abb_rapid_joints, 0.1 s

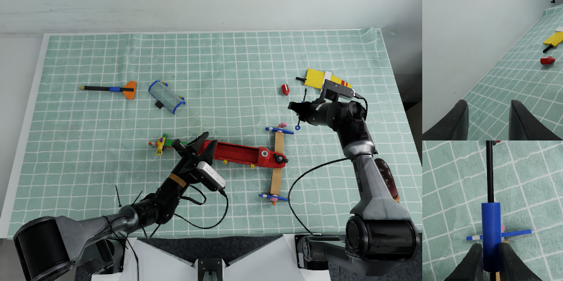R joints -1 87 -67 8 46 14, 375 -278 180, 47 10 -88, -25 -94 -24, 11. L joints -60 85 -31 -34 -51 55, 278 -1 217, 82 -56 -10, -51 -65 -57, 26. Camera 6 0 928, 36 -1 -93, -2 -100 0
T_ROB_R: MoveAbsJ [-1.0,86.6,-66.8,7.8,46.3,13.7], vmax, fine, tool0;
T_ROB_R: g_MoveTo 11.3;
T_ROB_L: MoveAbsJ [-60.0,85.2,-31.1,-34.2,-51.4,54.6], vmax, fine, tool0;
T_ROB_L: g_MoveTo 26.2;

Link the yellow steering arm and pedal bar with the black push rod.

T_ROB_R: MoveAbsJ [2.6,81.4,-60.9,9.5,45.9,10.2], vmax, fine, tool0;
T_ROB_R: g_MoveTo 0.0;
T_ROB_L: MoveAbsJ [-58.2,84.6,-33.3,-24.6,-49.2,52.7], vmax, fine, tool0;
T_ROB_L: g_MoveTo 25.0;
